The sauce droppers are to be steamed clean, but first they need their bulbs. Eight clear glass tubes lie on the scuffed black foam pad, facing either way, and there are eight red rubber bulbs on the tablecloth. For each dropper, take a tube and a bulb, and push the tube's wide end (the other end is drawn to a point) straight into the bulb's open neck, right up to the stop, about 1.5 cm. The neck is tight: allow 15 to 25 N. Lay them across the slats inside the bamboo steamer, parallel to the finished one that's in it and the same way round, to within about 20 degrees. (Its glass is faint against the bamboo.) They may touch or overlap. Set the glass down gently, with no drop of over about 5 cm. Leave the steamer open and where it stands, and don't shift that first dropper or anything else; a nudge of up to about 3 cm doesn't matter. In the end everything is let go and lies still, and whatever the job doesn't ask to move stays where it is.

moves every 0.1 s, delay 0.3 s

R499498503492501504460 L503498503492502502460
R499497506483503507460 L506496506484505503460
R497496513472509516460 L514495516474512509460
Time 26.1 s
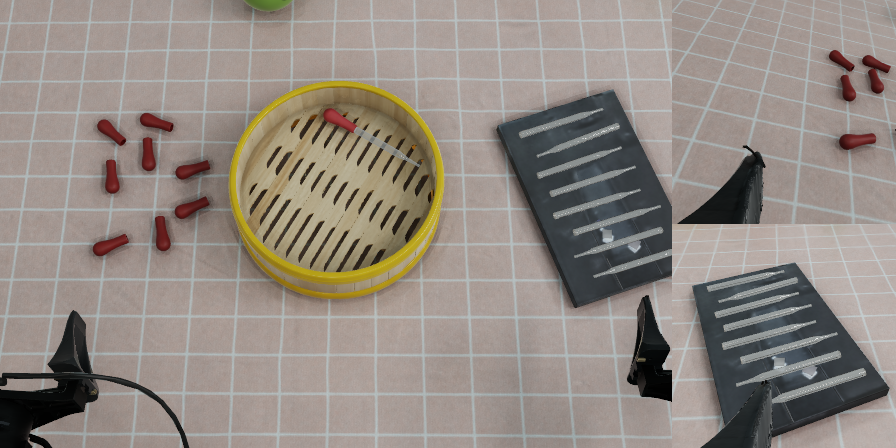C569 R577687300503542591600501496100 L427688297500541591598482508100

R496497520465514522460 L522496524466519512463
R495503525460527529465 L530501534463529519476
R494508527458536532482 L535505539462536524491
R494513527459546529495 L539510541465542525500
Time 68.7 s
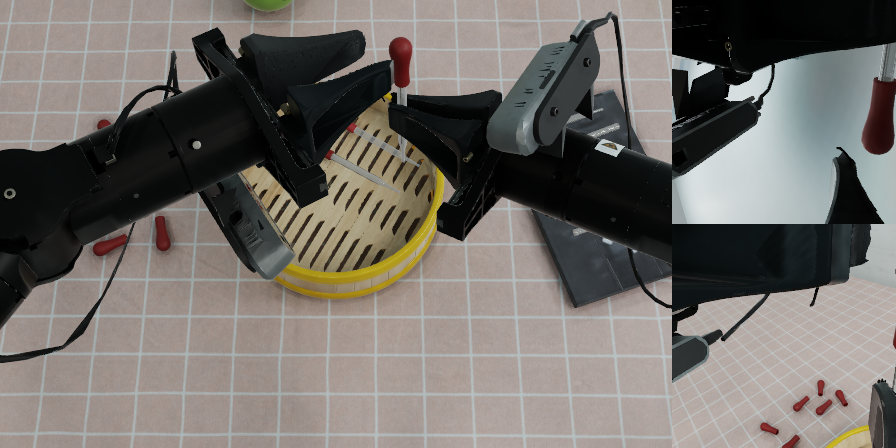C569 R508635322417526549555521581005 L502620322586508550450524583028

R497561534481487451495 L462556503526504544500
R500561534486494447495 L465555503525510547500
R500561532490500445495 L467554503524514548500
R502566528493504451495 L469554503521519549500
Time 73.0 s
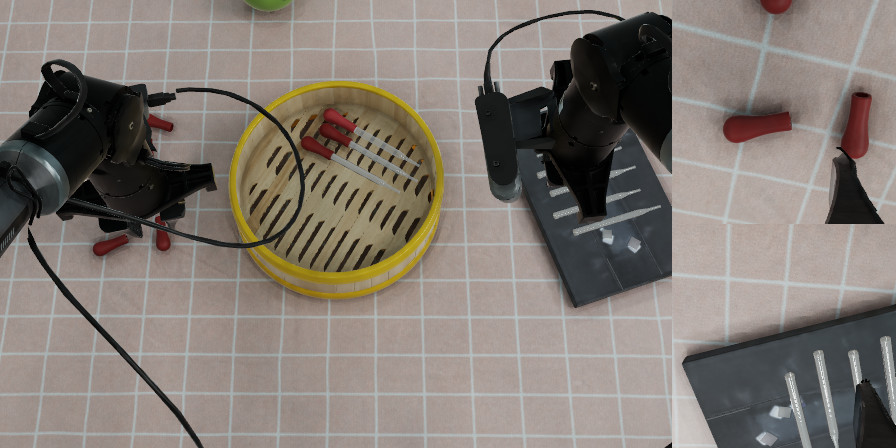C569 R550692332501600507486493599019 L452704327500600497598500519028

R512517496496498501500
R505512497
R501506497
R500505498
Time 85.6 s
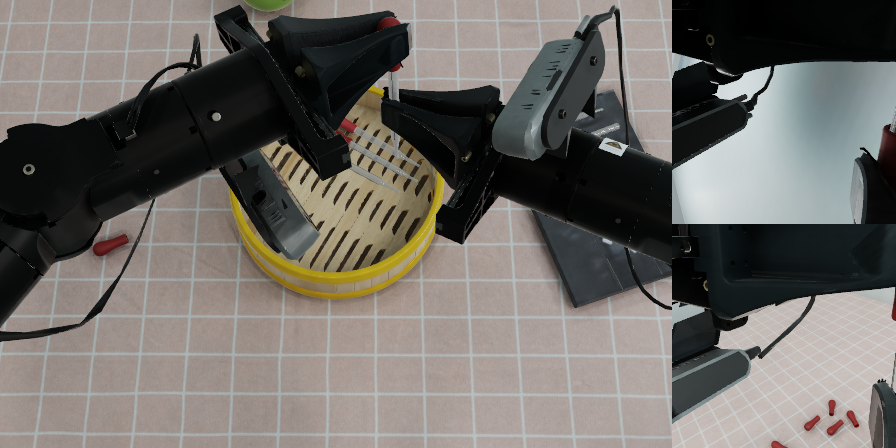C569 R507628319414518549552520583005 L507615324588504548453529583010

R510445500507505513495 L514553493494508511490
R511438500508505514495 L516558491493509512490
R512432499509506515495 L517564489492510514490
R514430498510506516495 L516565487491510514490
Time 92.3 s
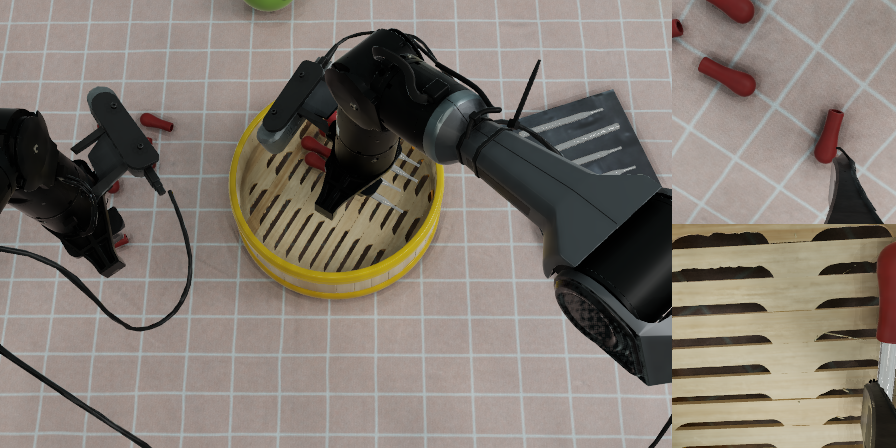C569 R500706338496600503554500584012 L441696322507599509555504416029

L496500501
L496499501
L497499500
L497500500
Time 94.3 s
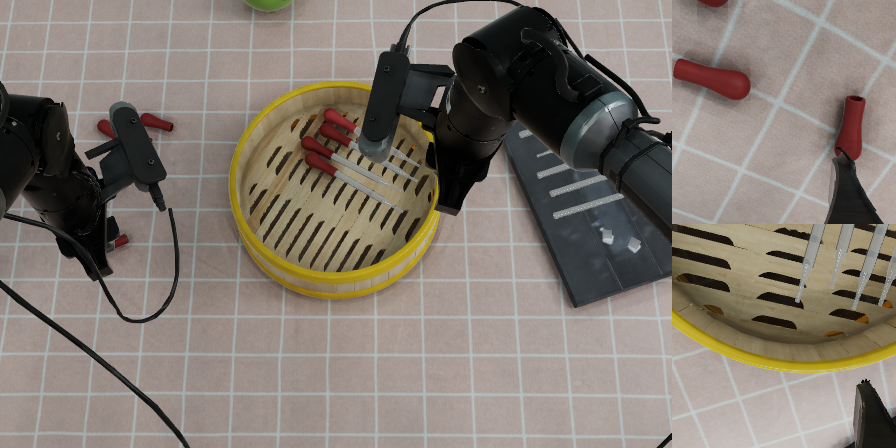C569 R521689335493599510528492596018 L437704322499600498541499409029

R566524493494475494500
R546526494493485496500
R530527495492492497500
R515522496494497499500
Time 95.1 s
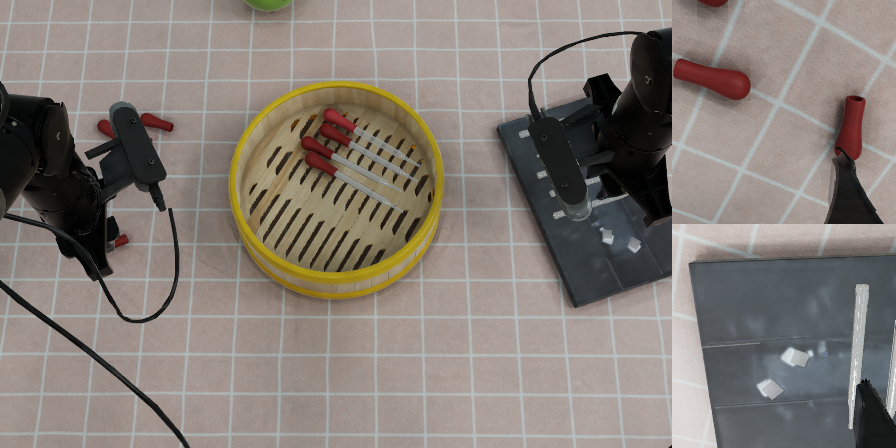C569 R560698332501600502471499596018 L437704322499600498541499409029

R503507497
R502506497
R502504498
R501502499
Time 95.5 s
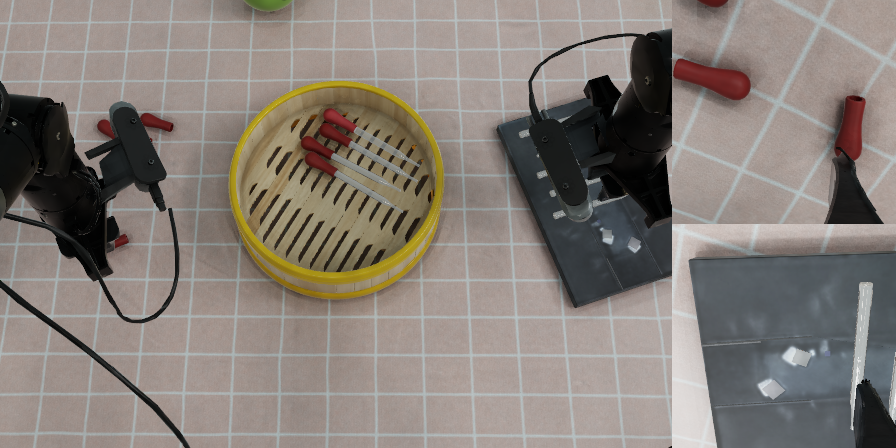C569 R560698332501600501471499596018 L437704322499600498541499409029

hold
hold
hold
R500510500500499501500 L498509500500501500500
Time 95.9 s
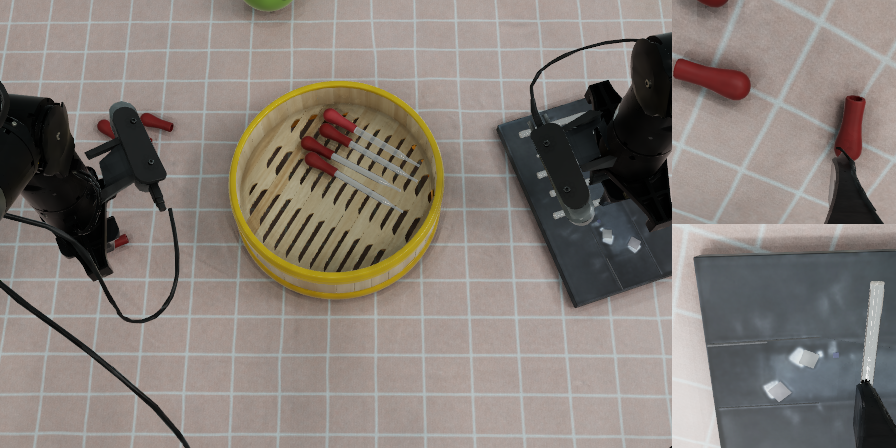C569 R561700331501600500470501596018 L437704322499600498541499409029

R500519500 L496518500500503500500
R500525500500498500500 L496525500500504500500
R499526501 L496529499500504500500
R499522501 L498525500
R498518501 L498521500
R499511501 L499514500
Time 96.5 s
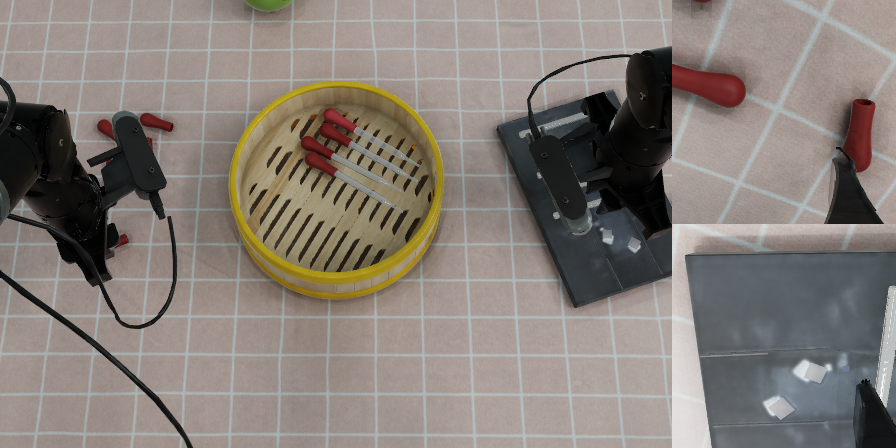C569 R561706331501600499469501595018 L436709322498600497538497408029

R499506501 L499509499
R498502500 L500505498
R498502500 L500503498
R499502501 L500503498
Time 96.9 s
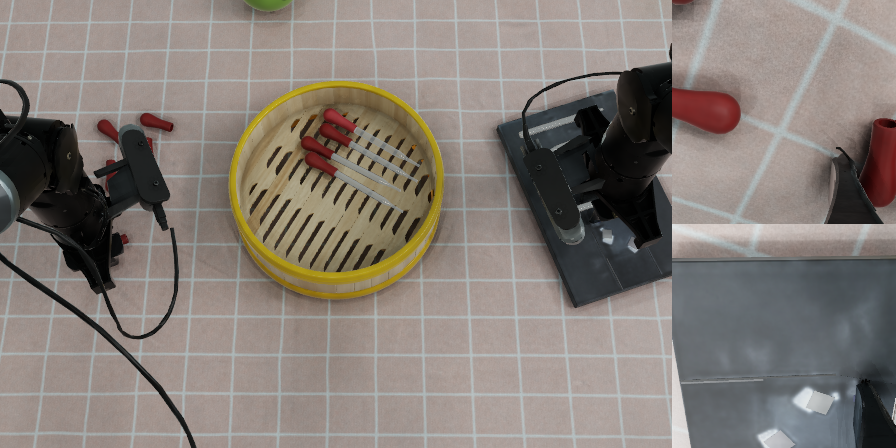C569 R561711331501600500469501595018 L436715322498600497537497407029

R499502501 L500503498
R499502500500499501481 L500503498501500500471
R499502500500499501481 L500503498501500500471
R500502497498500500494 L499503496499500500485
R500502496498500500495 L500502496498500500490
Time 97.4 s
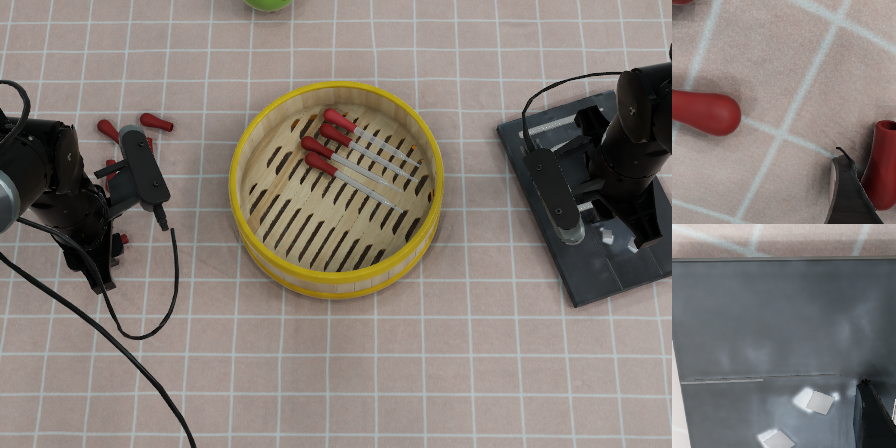C569 R561711332501600501469500595012 L435715323498600497537498407022

R500502497498500500495 L500502495498500500490
R500502497498500500495 L500502496498500500490
R500492497 L500493496
R500482498 L500484496
R500483498 L500485497
R500484502 L500487501
R499486506504500501495 L501489507503500499490
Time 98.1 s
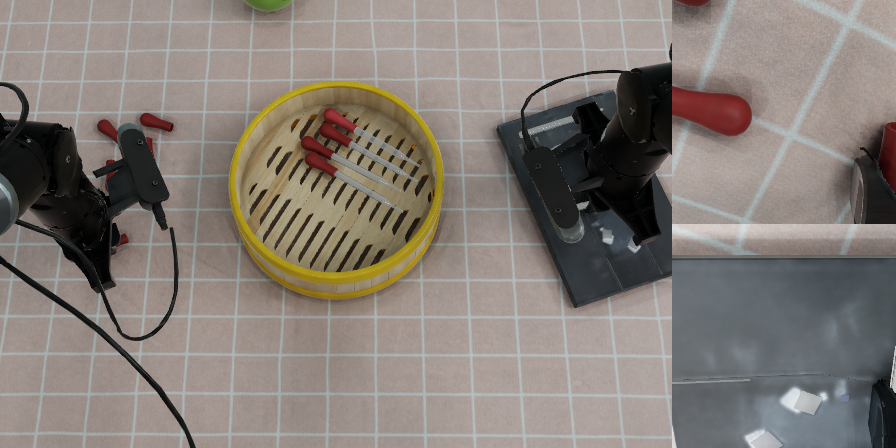C569 R561711332501600501468500595005 L435715323498600498537499407011

R499487508504501501495 L501489509504500499490
R498487508504501501495 L502490509504500499490
R498487508505501501495 L502490509504500499490
R499489506504501501495 L502492507503500499490
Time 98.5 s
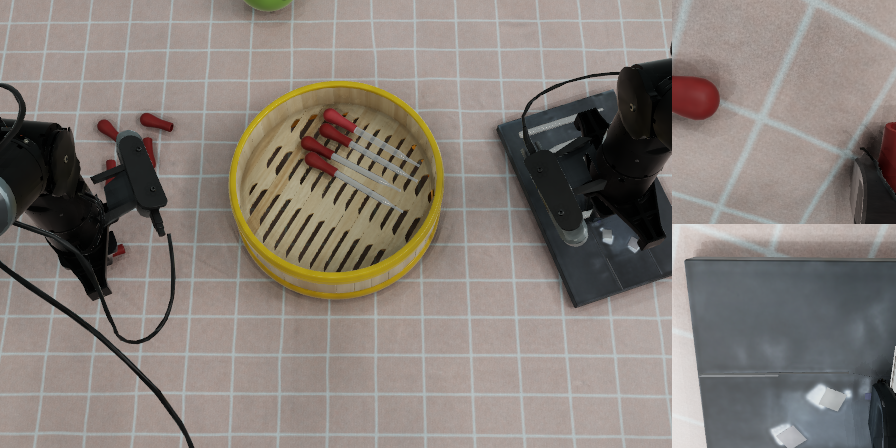C569 R562710329502600496467504594005 L435714320498600494537495407011

R499492504 L501494505
R500496502 L501497502
R500499501
hold
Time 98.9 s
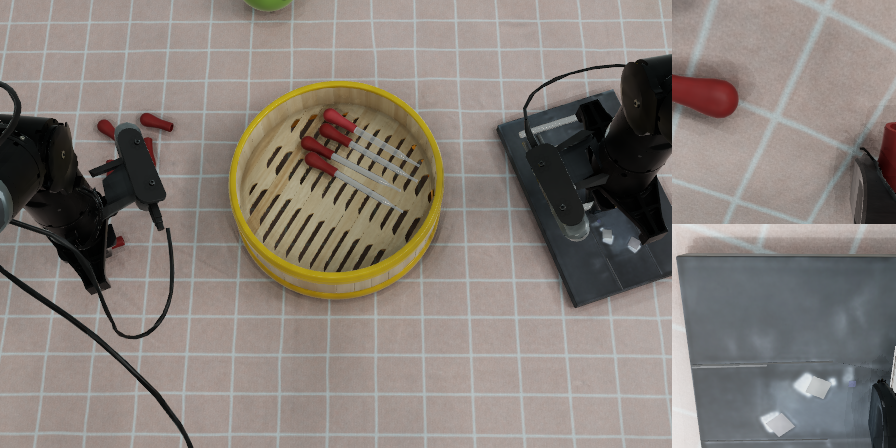C569 R561708331501600499467501595005 L435712322498600497536498407011

hold
R499493500502500500495 L502489501504500500490
R499487500504500500495 L503477501509501499490
R496477499508501503495 L509462501514492494490
R494470498510502505495 L515454499517484490490
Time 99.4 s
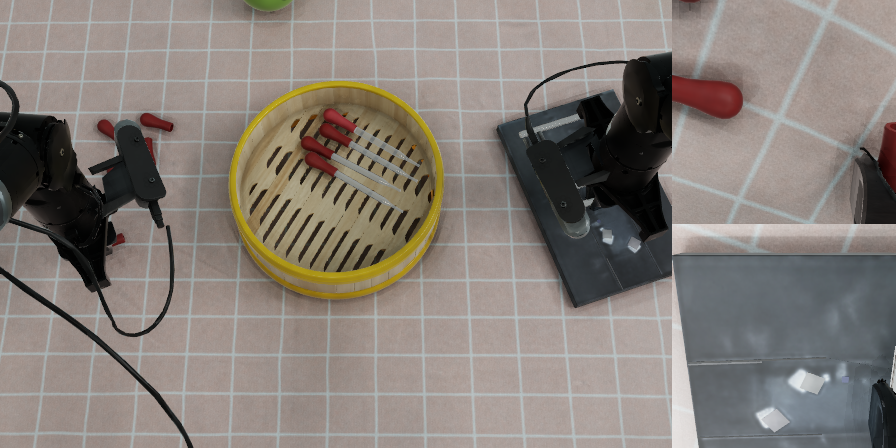C569 R561707331501600500468500595005 L436711322499600498536499407010

R489466495512507510495 L523451498517468481490
R485466494512512515495 L527450498515457474490
R482467493512516519495 L530454499510451467490
R480468494512518521495 L530456501507449462490
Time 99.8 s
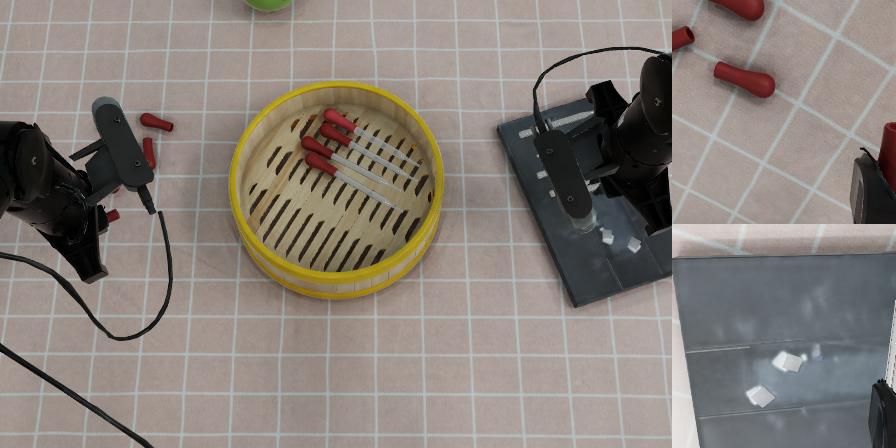C569 R560698332497599511470489595005 L438698324505599516547512412010

R478469495511519523495 L530460502502449459490
R477470496510520525495 L529461503498449456490
R476471496508520526495 L527462503494451454490
R476472496507520527495 L527463503491453452490
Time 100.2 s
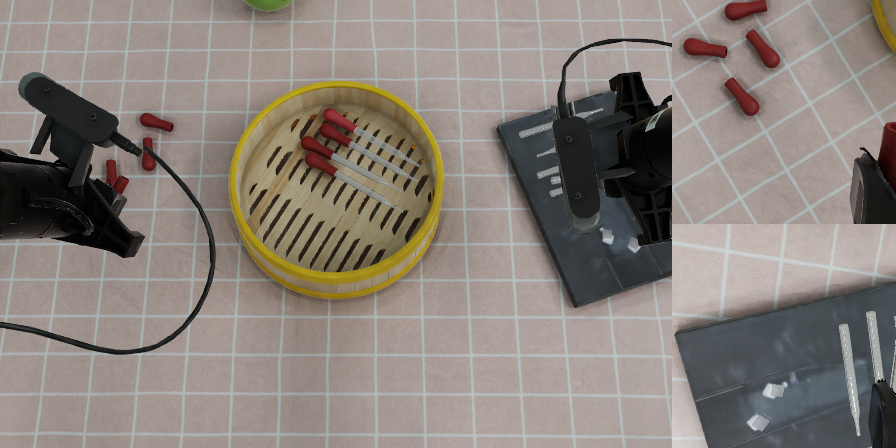C569 R554685329479595525490472596005 L448681324524590536587496450010

R476472496506519528495 L527464503487456451490
R476473496505519529495 L527464503484459449490
R475473497503518529495 L527465503480462448490
R475472497502517529495 L527464503478465447490
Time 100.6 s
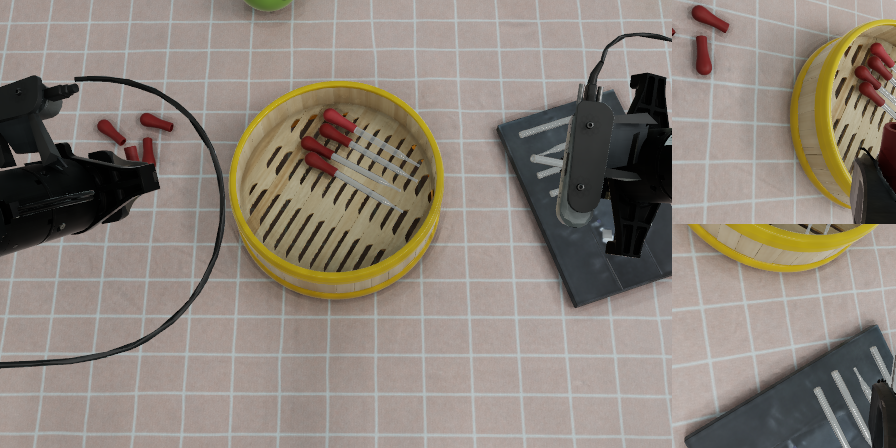C569 R546674327460583540520466592005 L457667325543575550586449502010

R474472496500515530495 L527464503475468447490
R473472494499514530495 L527463503473470447490
R471472494497511530495 L528461504470474447490
R471472494496510529495 L528458504469476446490
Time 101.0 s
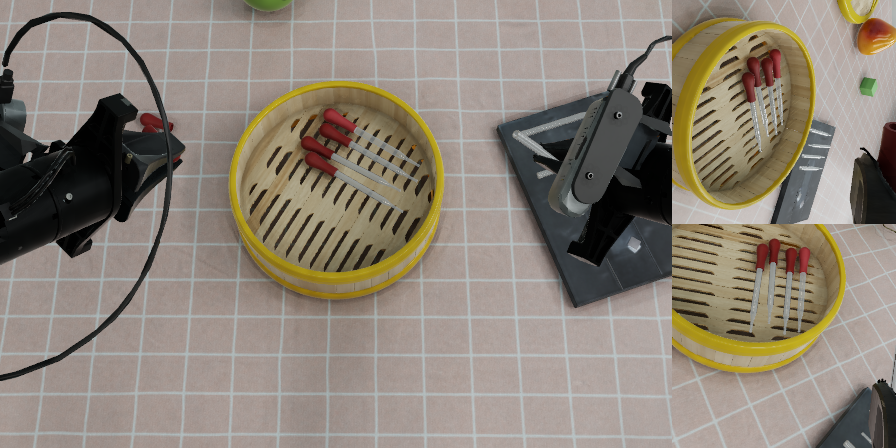C569 R538664326444565552547474584005 L466655326558557558535418546010

R471471494494507528495 L529456504467480446490
R471471493493506527495 L530457504465483447490
R469471493493503525495 L532455504463487448490
R469471493493501523495 L535456505461491449490
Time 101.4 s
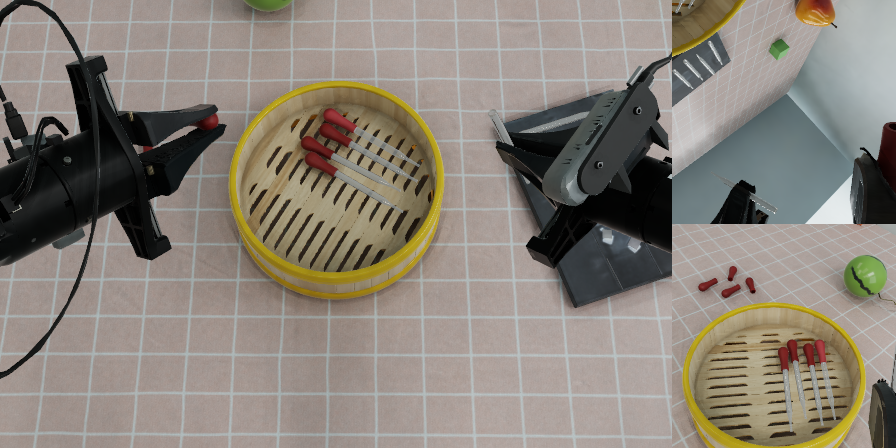C569 R529653323432545557562495578005 L475642326569539561471437572010

R468470494496497517495 L541452506463497454490
R468467495499495512495 L545448505468502458490
R470469498502494507495 L548451504481507472490
R473473501503494504495 L549456503493509484490
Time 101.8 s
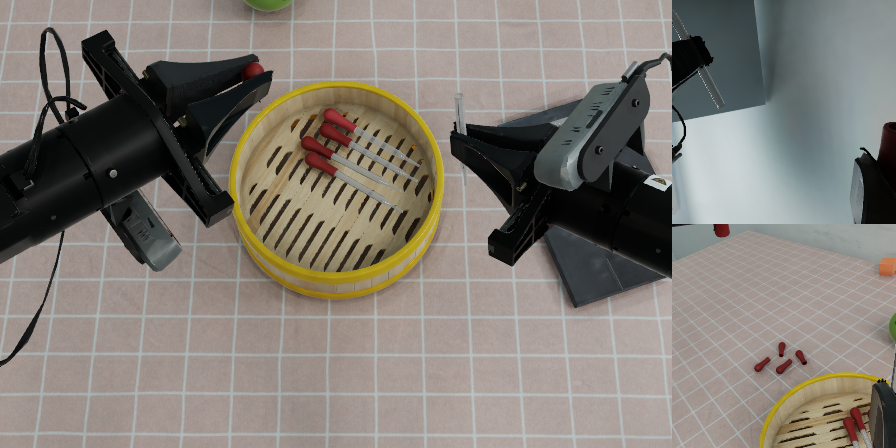C569 R518642320422529555561518577005 L486627326578519559440495580010

R481481504503496502495 L539480500498508494490
R487486506503498502495 L529501498497506499490
R493494506 L516510500496503501490
R496499505 L509508503497500500490
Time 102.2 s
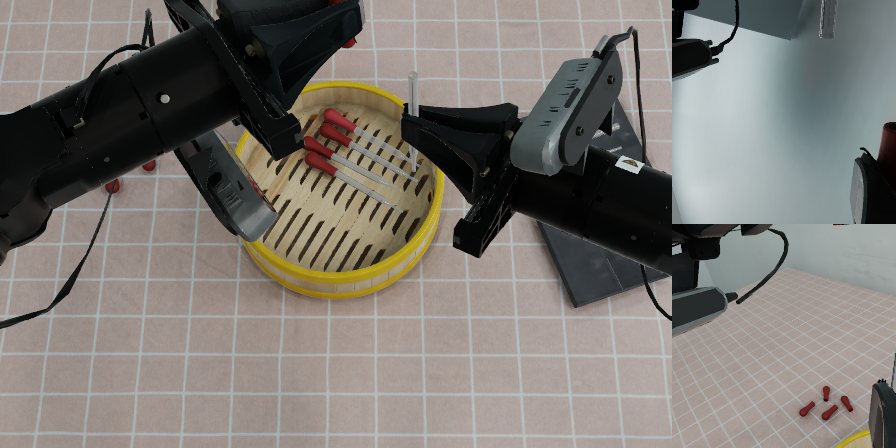C569 R509630318415519550553521582005 L502610326586503550451526583010

R497503504 L504505504
R497504504 L503504504
R497504504 L503505504
R498504504 L503505504
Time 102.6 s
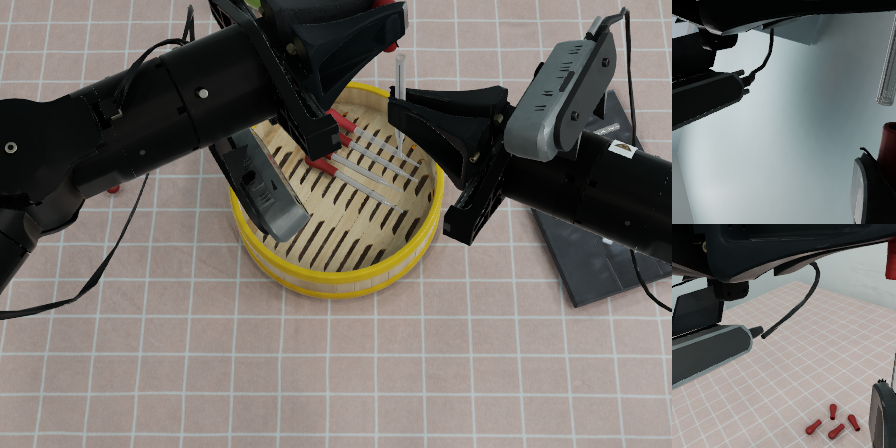C569 R508627319414516549551521583005 L507610325589503546455528585010

R499503503 L502505504
R499502502 L501504503
R499501501 L501502501
hold
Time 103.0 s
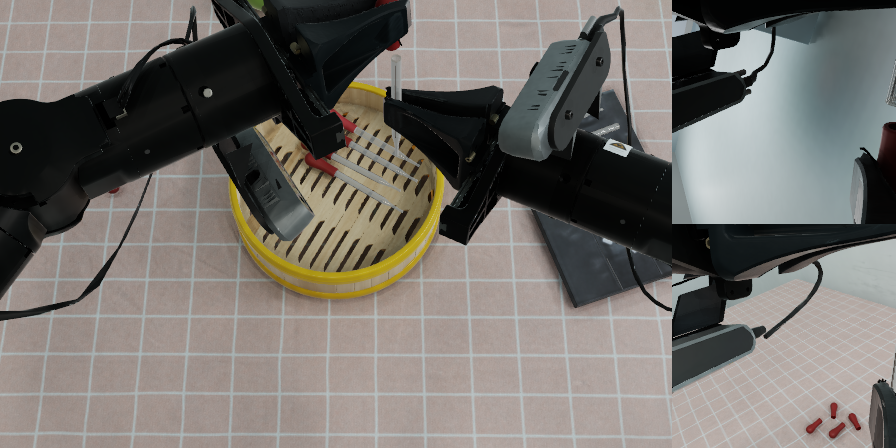C569 R507628319414517549551521583005 L507611326588503547454528584010

hold
hold
hold
L500503497499501503490
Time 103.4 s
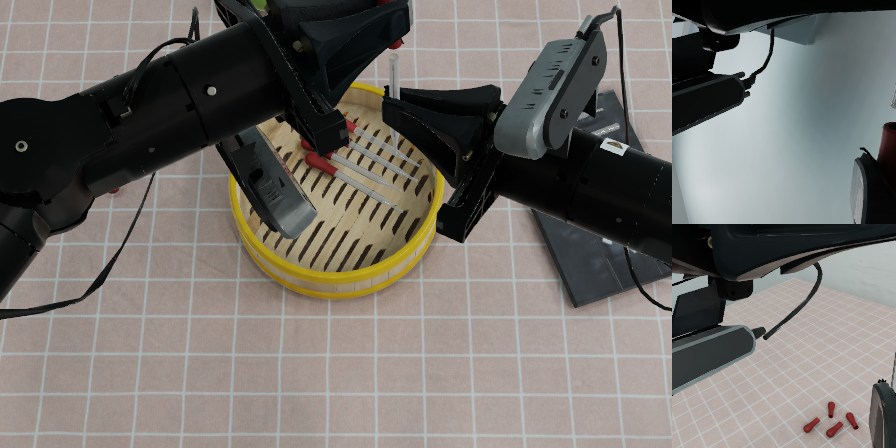C569 R507628319415517549552520583005 L508611326588504547454529584010

L500505494499502506490
L501506494500502505490
L501504494501502503490
L501503493
L500504493
L500502494
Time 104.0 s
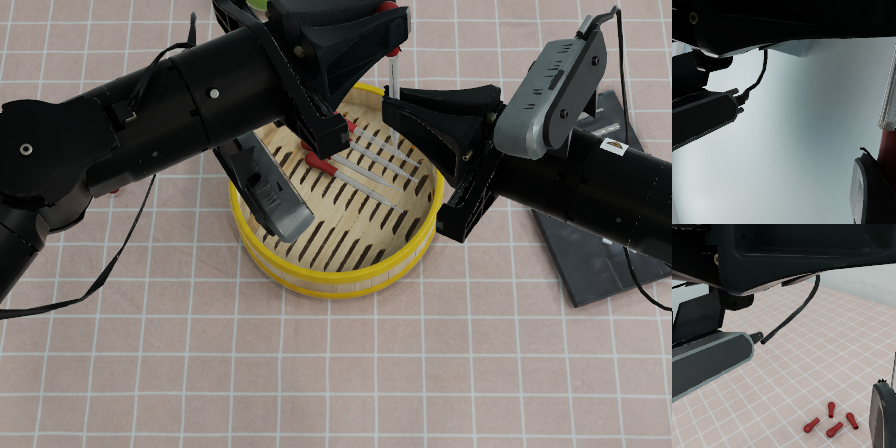C569 R507628319415517549552520583005 L507613326588508547452529583010

L500501494
L500501494
L500501494
L500501494
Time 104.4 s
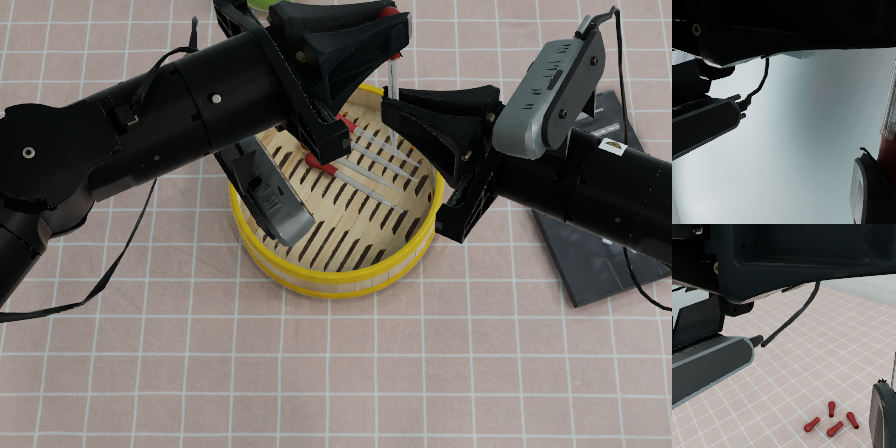C569 R507628319415517549552520583005 L508614326588508547453528583010

L501501495
L501501496
L501501496
L501501496
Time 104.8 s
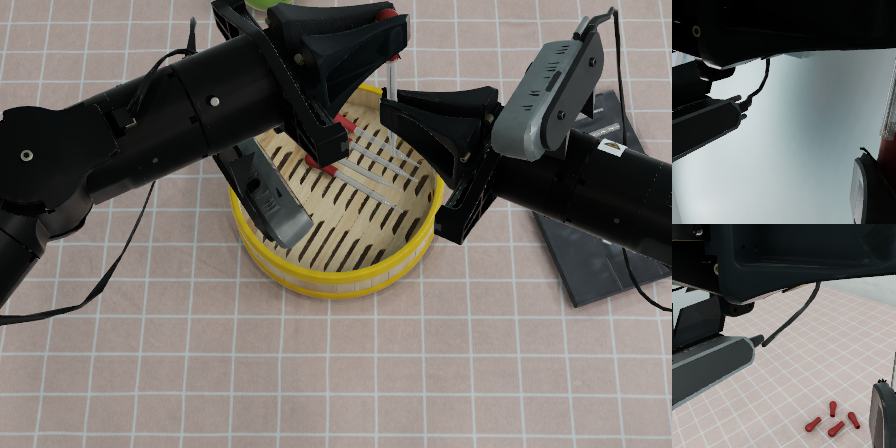C569 R506628319414517549551520583005 L507614326588508547452528583010

L502500497
R502500501 L502501497
R502500501 L502501497
R501500501 L502501498
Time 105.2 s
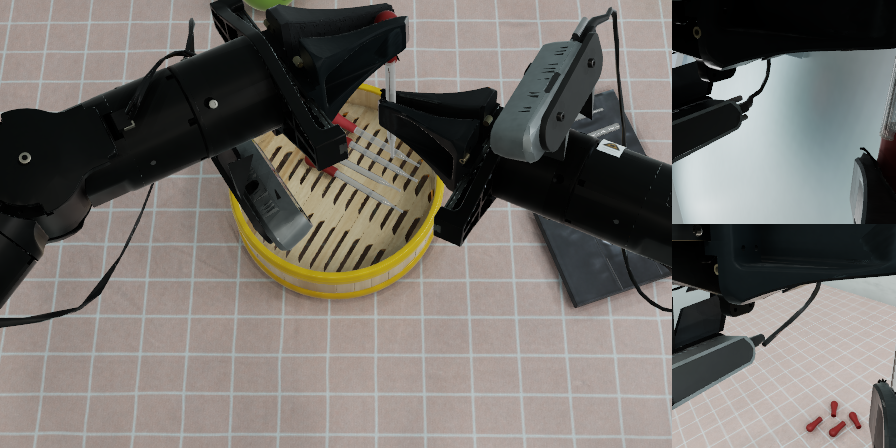C569 R506628319414517548551520584005 L507614325588508547453527584010

L501501498
L501500498
L501500498
L501501498
L501500498
hold
hold
L501500497
L501500496
L501500498
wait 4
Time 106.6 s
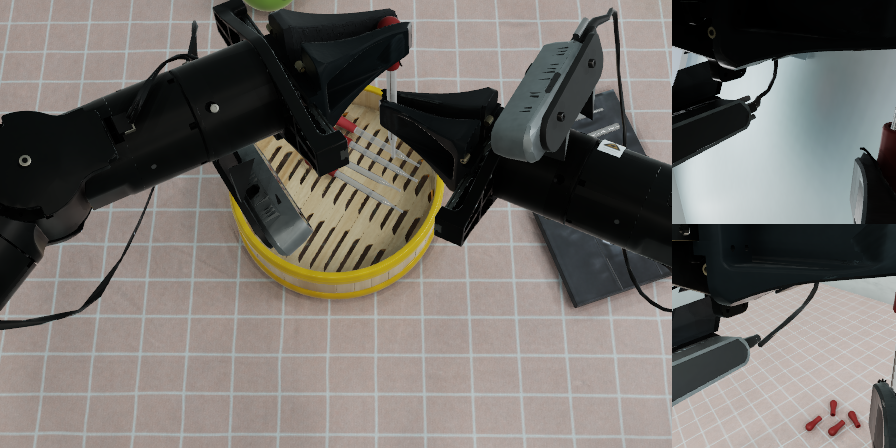C569 R506628319414518548551520584005 L507614324588508546453528584010

hold
hold
hold
L501502503
L501503506
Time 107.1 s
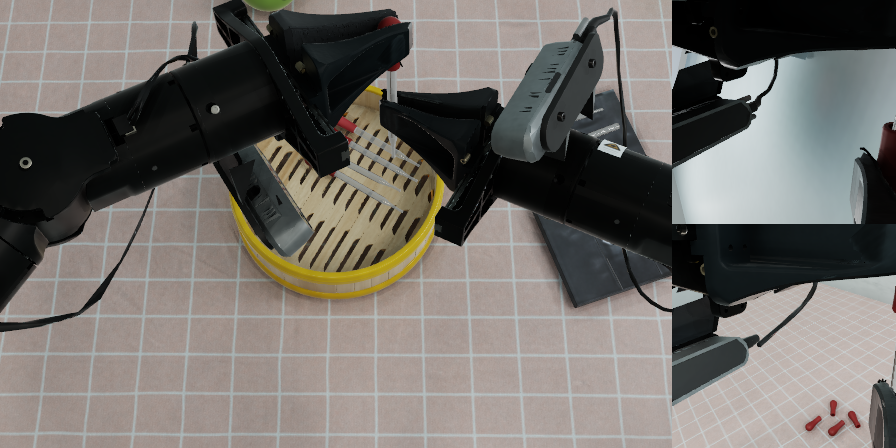C569 R506628319414518548551520584005 L508614324588508547453528584010

L501503505
L501503504
L501503504
L501503505
L501503505
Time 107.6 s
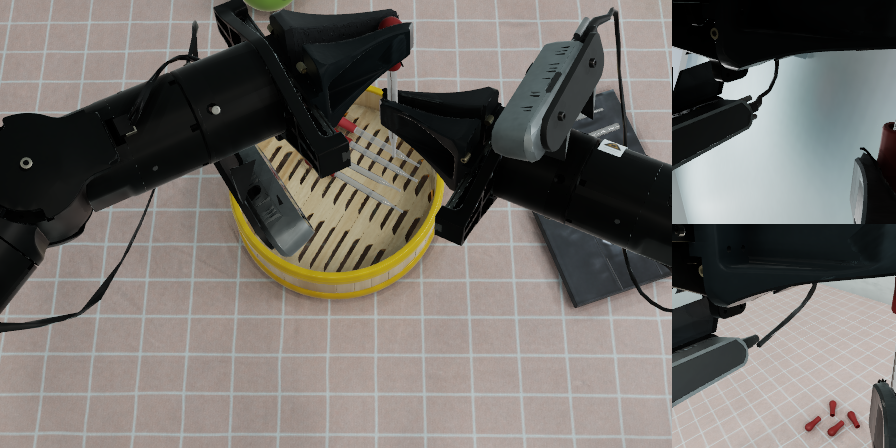C569 R506628319414518549551520583005 L508614324588508546453527584010

L501503505
L500503504
L500503504
L500503504
L500502503
